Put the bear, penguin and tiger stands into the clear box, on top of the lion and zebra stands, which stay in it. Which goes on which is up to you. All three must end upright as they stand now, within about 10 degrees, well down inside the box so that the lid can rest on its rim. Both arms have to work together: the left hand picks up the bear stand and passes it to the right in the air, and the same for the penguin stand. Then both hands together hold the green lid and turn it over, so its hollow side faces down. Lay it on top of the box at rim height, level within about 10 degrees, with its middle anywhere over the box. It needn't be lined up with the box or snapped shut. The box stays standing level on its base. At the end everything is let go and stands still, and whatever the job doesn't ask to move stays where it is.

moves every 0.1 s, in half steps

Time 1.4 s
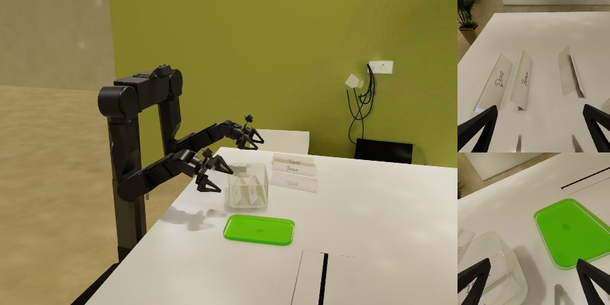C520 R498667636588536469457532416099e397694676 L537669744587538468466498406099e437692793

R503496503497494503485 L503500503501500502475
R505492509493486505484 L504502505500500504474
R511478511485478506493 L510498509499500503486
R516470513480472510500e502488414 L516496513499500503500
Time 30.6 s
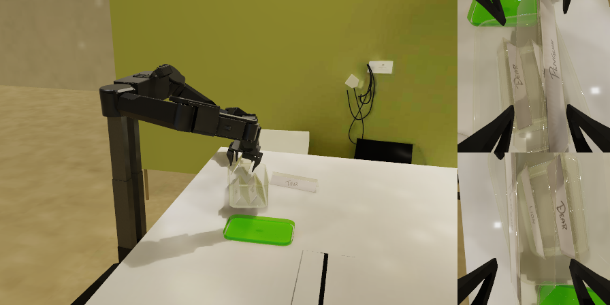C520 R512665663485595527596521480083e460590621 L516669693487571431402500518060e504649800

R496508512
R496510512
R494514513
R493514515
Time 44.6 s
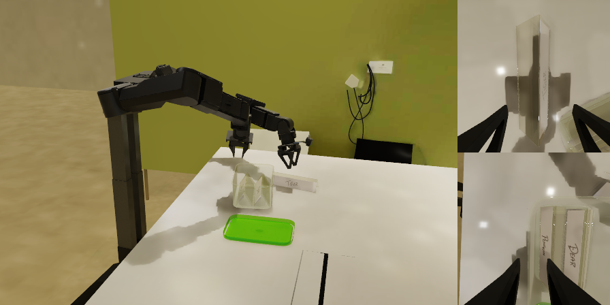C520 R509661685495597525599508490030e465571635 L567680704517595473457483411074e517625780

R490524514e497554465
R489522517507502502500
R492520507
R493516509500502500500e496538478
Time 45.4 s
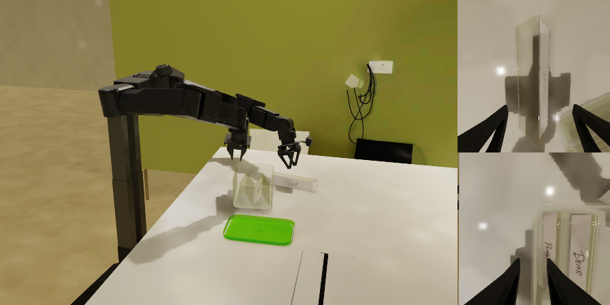C520 R508665688496597526599507488030e464581629 L567680704517595473457483411074e517625780

R497504499
R499504498
R499506498
R500506500
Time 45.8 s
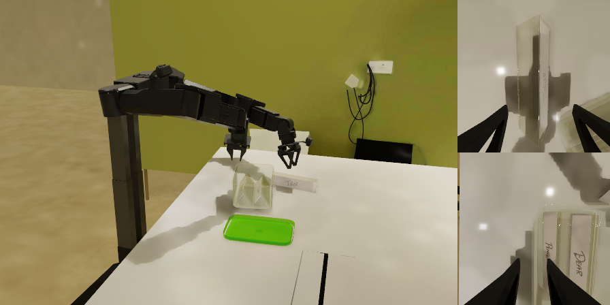C520 R508666688496596526599508488030e464582628 L567680704517595473457483411074e517625780

hold
hold
hold
R500520500
R500538500
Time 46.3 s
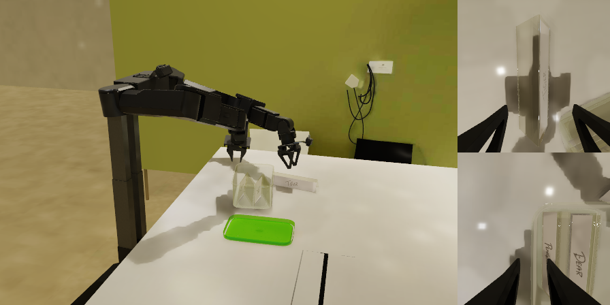C520 R507668688496596526599507488030e464584628 L567680704517595473457483411074e517625780

R494562502501498504500
R500572500e509570495
R503548501e506556493
R495540510
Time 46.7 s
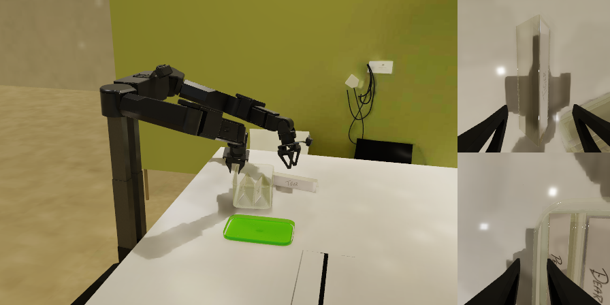C520 R506680688494596527599509489030e466595627 L567680704517595473457483411074e517625780

R496540501499498498500
R482528503500494500500
R467516502501492502500
R463500499500490500500
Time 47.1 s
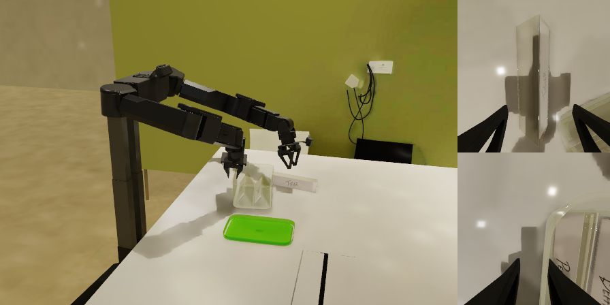C520 R503685688494596526599508493030e465598626 L567680704517595473457483411074e517625780

R460496500500488500500e483506478
R462496506500488500500e487508483
R463498510503490503500
R476480509503492501500
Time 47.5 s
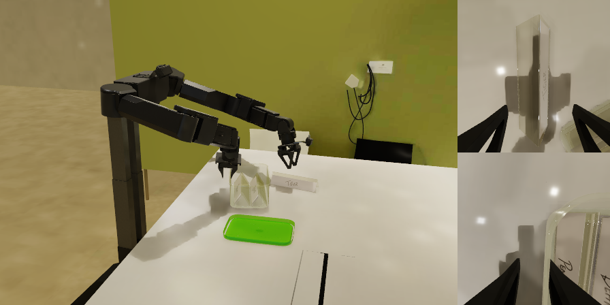C520 R497684687493596525600508498031e463598623 L567680704517595473457483411074e517625780

R489462506
R501432504
R515406501
R528400483499502498500
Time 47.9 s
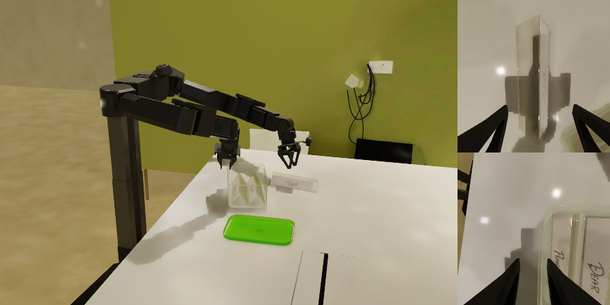C520 R497672688490596526599510500031e461591622 L567680704517595473457483411074e517625780

R531408463499508503500
R545420436500514504531e476456488
R553426418498518505531e476462488
R555444424500520504517
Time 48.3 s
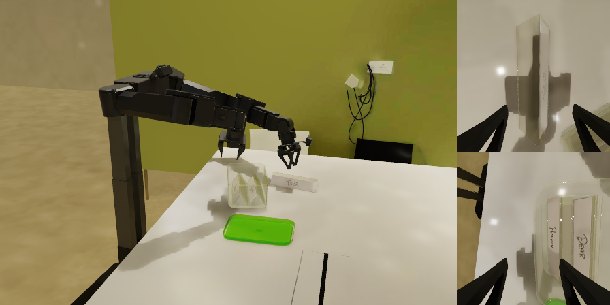C520 R502658677485595528598517494060e457583620 L567680704517595473457483411074e517625780

R549456437498516501500
R539474449499514503500
R527480458499510503500
R522482473498508501500
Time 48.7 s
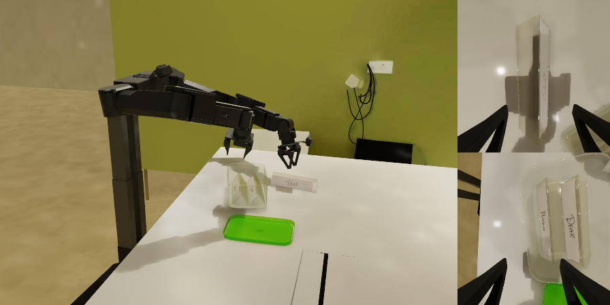C520 R507654669484594529597520487061e457581620 L567680704517595473457483411074e517625780

R518486480498506501500
R518494478498504501500
R518496480498506501500e502508499
R516498486e501512497
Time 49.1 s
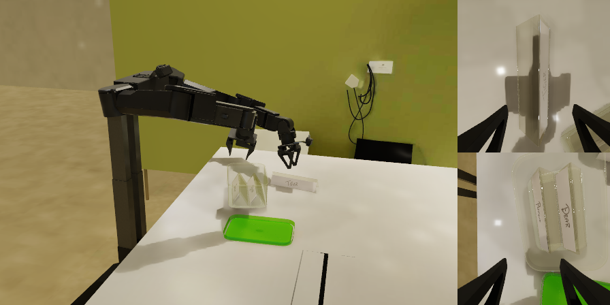C520 R509653664485595528597520484061e457581620 L567680704517595473457483411074e517625780

R513500495504504500500
R509504490
R510502488501504502500
R510502488
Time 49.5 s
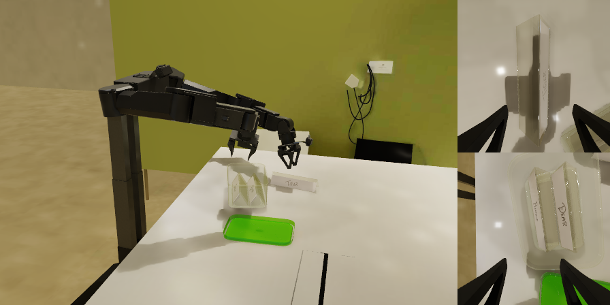C520 R511653662485594529596521483061e457582620 L567680704517595473457483411074e517625780

R508502493
R504504500
R501502504
hold
hold
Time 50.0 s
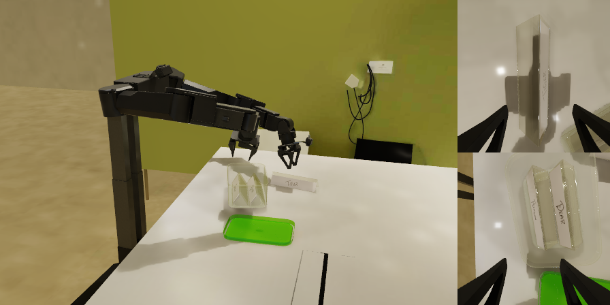C520 R511653661485594529596521482061e457582620 L567680704517595473457483411074e517625780

hold
hold
hold
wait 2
L499514498
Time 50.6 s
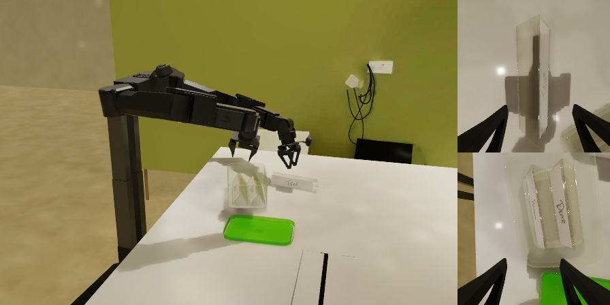C520 R511653661485594530596521482061e457582620 L567680704517595473457483411074e517626780

L497528499498500501500
L496554500499502503500
L493568498
L495566498
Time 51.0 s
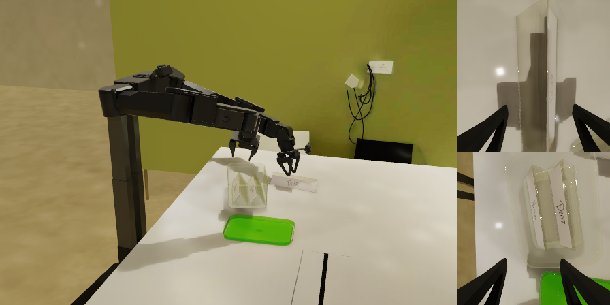C520 R512653661485594530596521482061e457582620 L567690704516595472456482412074e516630780

L495558493
L500542494
L500534496
L501524497
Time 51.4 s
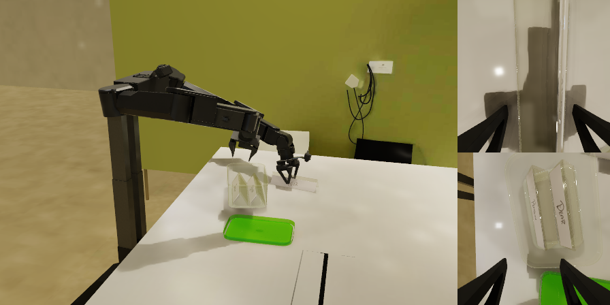C520 R512653661485594530596521482061e457582620 L567697704516595472456481412074e515633778

L499518496
L498516494501500502492
L497516497501500502492
L493514494
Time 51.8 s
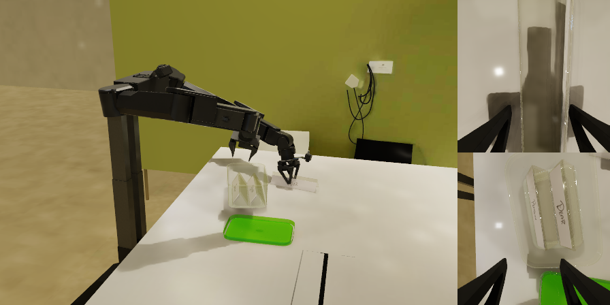C520 R512653661485594530596521482061e457582620 L568697705516595472457481412066e514634778

L491514493
L491514493
L491514493
L491514493501502502460
L491514493501502502460
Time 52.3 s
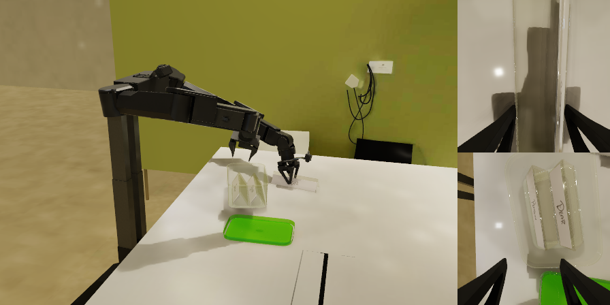C520 R512653661485594530596521482061e457582620 L568698704517594471456481412056e514634778

L492512495501500502460
L492512495501500502460
L492512495501502502460
R501504487500508500475 L492490496
